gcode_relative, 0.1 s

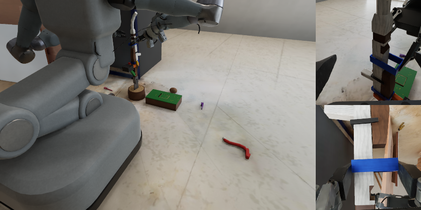R 424 15 403, 9 83 -55, -99 11 0, 58. L 423 68 454, 54 -79 -28, -82 -57 2, 101. Camera -670 -640 755, 76 33 -56, 40 -92 0

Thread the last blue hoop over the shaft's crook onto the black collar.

T1 G91 G1 X0.1 Y0.3 Z-1.9 A0.0 B0.0 C0.0 S17.3
T2 G91 G1 X0.0 Y0.0 Z0.0 A0.0 B0.0 C0.0 S101.4
